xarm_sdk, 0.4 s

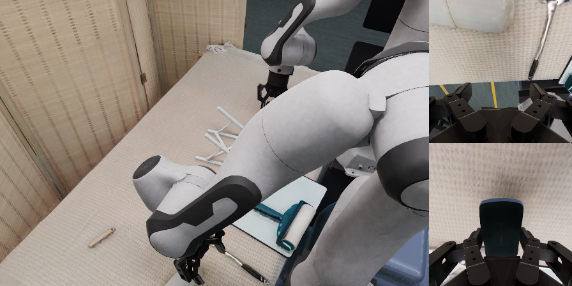R 337 -290 74, -4 34 -94, -99 -14 -1, 53. L 261 371 142, -47 7 -88, -14 -99 0, 85. Camera 119 638 959, 29 -58 -76, -89 -45 0
right.set_servo_cartesian([337.3, -289.7, 73.8, -179.5, 20.2, -81.8])
right.set_gripper_position(525)
left.set_servo_cartesian([261.2, 371.1, 141.9, -179.8, 28.4, -8.2])
left.set_gripper_position(845)

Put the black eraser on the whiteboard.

right.set_servo_cartesian([295.2, -242.1, 83.2, -179.6, 19.9, -65.6])
right.set_gripper_position(124)
